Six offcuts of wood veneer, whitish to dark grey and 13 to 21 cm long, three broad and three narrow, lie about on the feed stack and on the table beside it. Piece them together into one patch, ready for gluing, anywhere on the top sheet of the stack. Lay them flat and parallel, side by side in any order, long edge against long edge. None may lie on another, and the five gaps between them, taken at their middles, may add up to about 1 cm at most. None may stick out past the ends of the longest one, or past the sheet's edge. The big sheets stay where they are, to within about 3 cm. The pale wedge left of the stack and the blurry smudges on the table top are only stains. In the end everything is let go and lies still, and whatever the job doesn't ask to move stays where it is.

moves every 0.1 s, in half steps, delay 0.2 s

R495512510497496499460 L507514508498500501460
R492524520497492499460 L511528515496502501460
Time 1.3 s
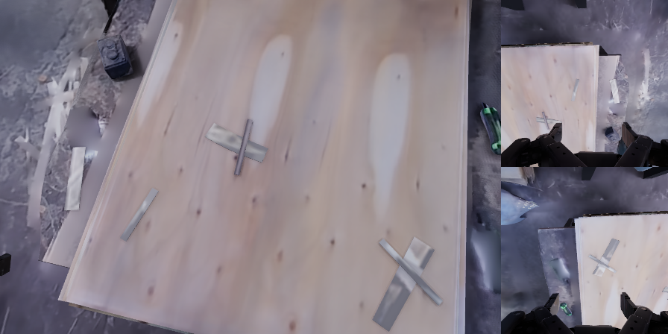C570 R600625223507589544403496524088 L409619264512588547403501523087

R480558549491480497460 L527568535489506504460
R470588573484468495490 L541602554483508506490
R458622601474446492468 L556640574474514511464
R447648621465430489483 L569670587465518514478
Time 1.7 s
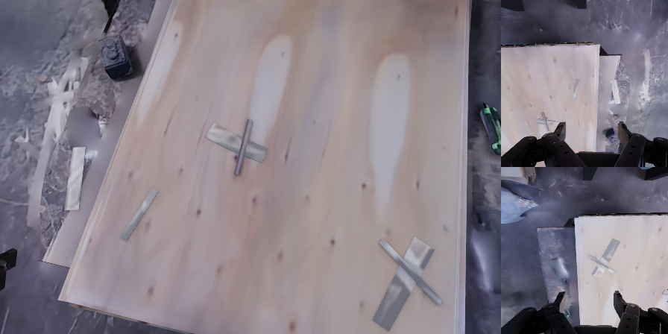C570 R599627225506590543402497521064 L411622266512588545403501524071

R439666634458414487492 L576688597457522516492
R435676642453402484492 L580700600451524518494
R433680647452398482500 L581706604449526519500
R433680649452398482500 L581704606449526519500
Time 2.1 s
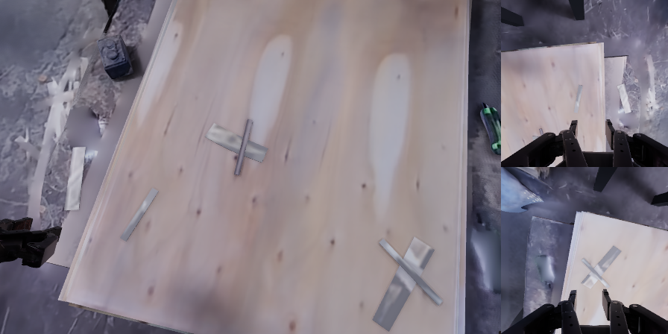C570 R594644239500595532400502495040 L419641276510594532405499530043

R437672641457408485500 L578696601455524517500
R441662633462420487500 L574686596461520515500
R450632609472440490500 L559652577470516512500
R461606587479456492500 L548620562480512509500
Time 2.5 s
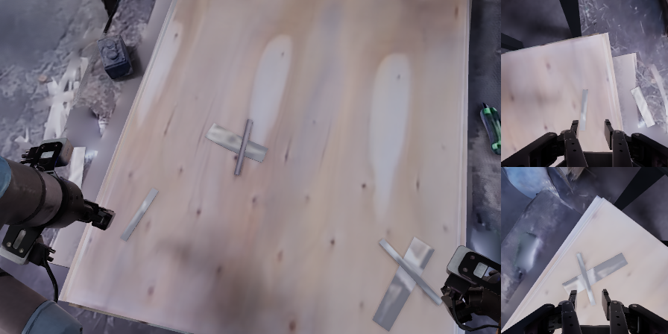C570 R587665256498599512411503455039 L428665289504599511409499540041

R473570558488474496500 L533580542487508504500
R484542535493484498500 L521548525492504503500
R491522518496492499500 L511526513
R495510510 L506512506
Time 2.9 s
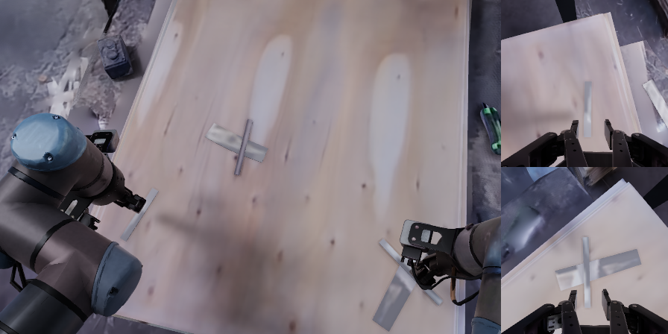C570 R582678267500600501422501437039 L434681297500600501411500545041

R497504505 L503506503
R497502503 L503502503
hold
hold
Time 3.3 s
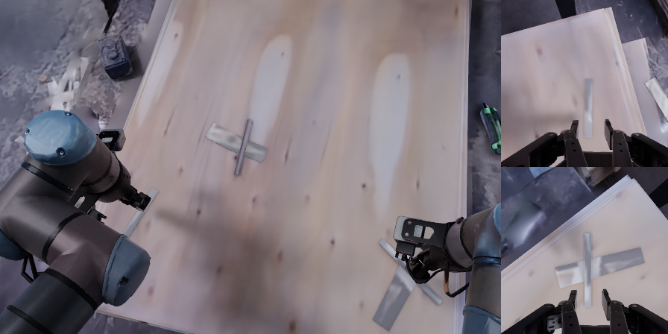C570 R581680269500600500424500435039 L435683298500600500411500546041

hold
hold
hold
L498516494500500500484
L497532491500500500484
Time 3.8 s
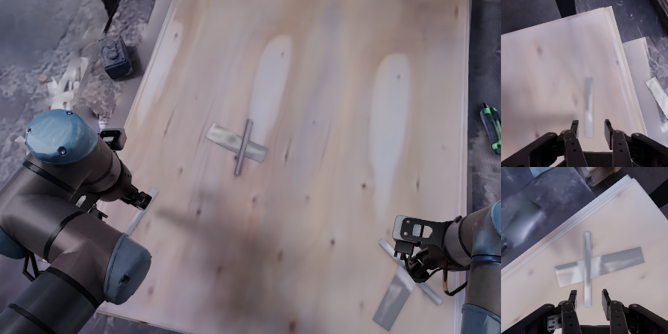C570 R581680269500600500424500435039 L435683298500600500411500546041

L494570481500500500484
L492604475
L492608477500500500493
L494602481
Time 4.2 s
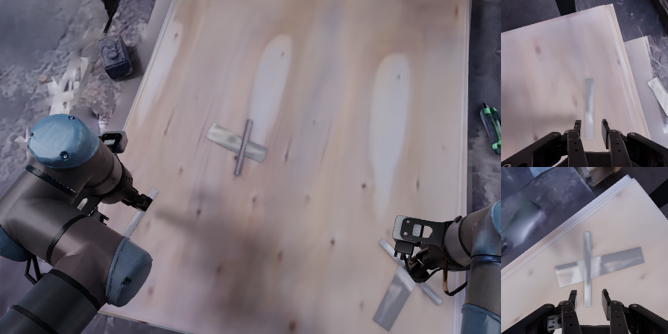C570 R581680269500600500424500435039 L435687297500600500411500546029

L496576487
L497554491
L496534495
L497520497
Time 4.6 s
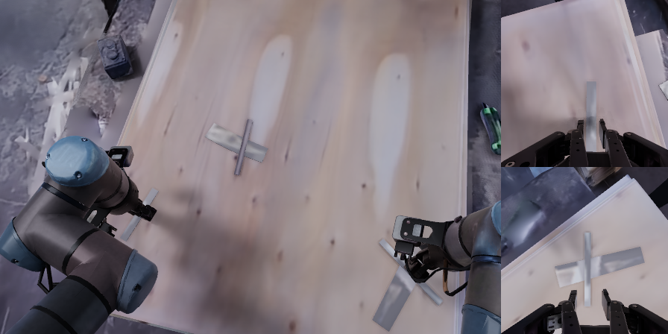C570 R581680269500600500424500435039 L435698295500600500411500546025

L497512497
L497508499
L497506499
L499504498
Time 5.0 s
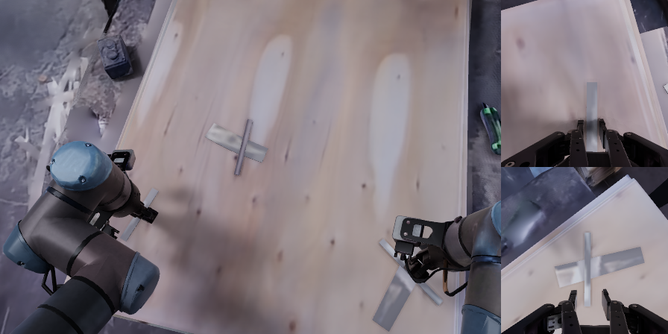C570 R581680269500600500424500435039 L435701295500600500411500546025

hold
hold
hold
hold
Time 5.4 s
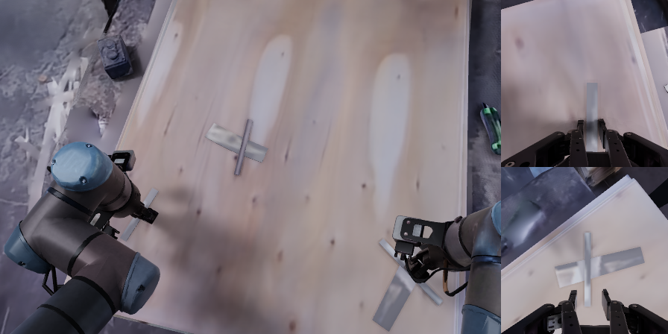C570 R581680269500600500424500435039 L434702295500600500411500546025

L499498498
L499494498
L499494498500500500486
L499494498500500500486
L500494500500500500486
L500494500
L500492500500500500493
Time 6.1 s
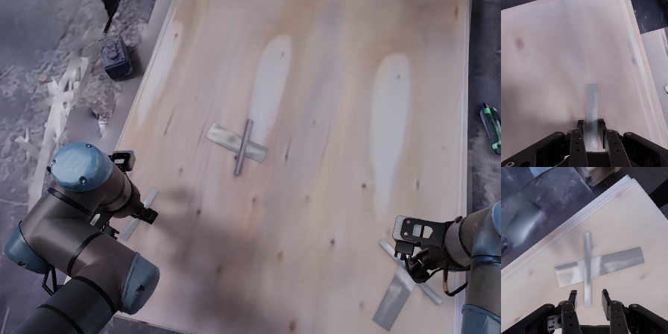C570 R581680269500600500424500435039 L434702295500600500411500546022

L501488502
R505510496500500500484 L503474501
R508520491500500500484 L505464503502502499500
R517548482500500500484 L535448497502512499484
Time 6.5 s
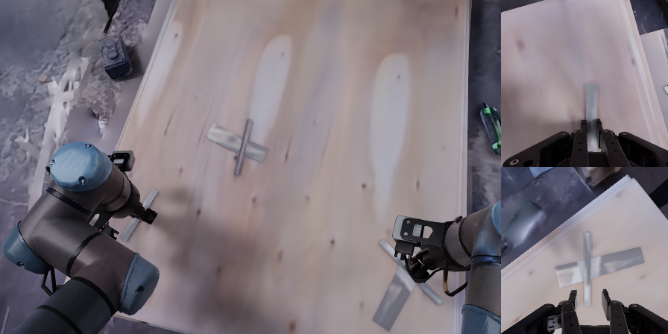C570 R581680269500600500424500435039 L434701294500600500411500546016

R525572473 L567438492502522499490
R527594468 L618444486500542500490
R527608468 L656456482500560500490
R521598474 L687470478500574500490
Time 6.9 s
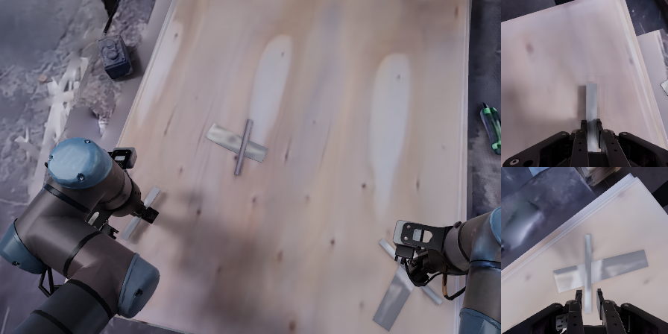C570 R583685267500600500424500435023 L438696294500600500413500549016

R515584480 L707482476500586500490
R509560489 L716492472500590500490
R504540492 L721498473500592500490
R503526497 L704514474500580500490
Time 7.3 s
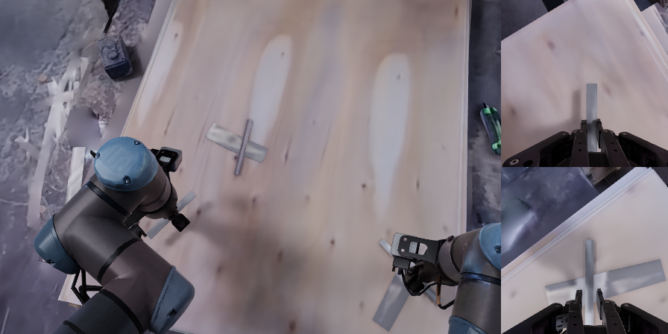C570 R585696264500600500424500435023 L458691292501600500430500572016

R501516497 L686530476501568502490
R501510497 L635544482501550502490
R502506499 L592552486501534502490
R500502500 L554542492500520500490
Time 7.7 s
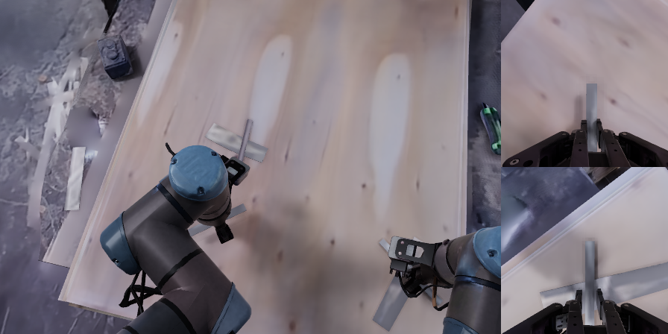C570 R586700264500600500424500435023 L483692289500600500458500591016

R500502500 L530532496500512500490
L515520499500506500490
L508512499
L504508499
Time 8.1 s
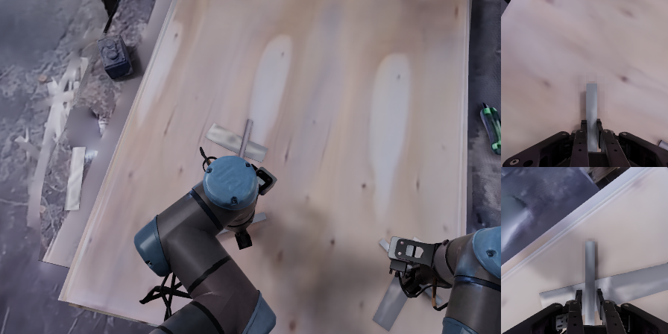C570 R586701264500600500424500435023 L491697288500600500469500595016

L504506499
L502504499
hold
hold
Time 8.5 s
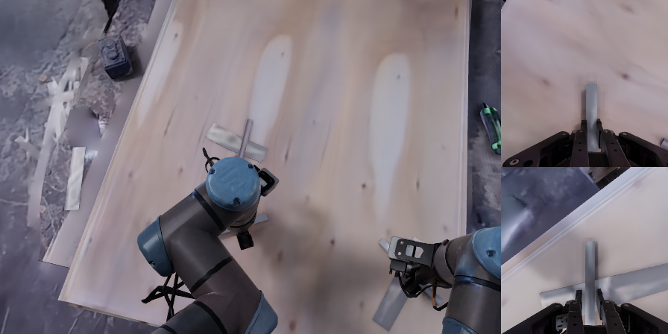C570 R586701264500600500424500435023 L492697288500600500469500595016

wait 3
R500498500 L499506496
R500496500 L499510492
R500496500500500500486 L499516492
R500496500500500500486 L499518492
R500496500502500499486 L500514494
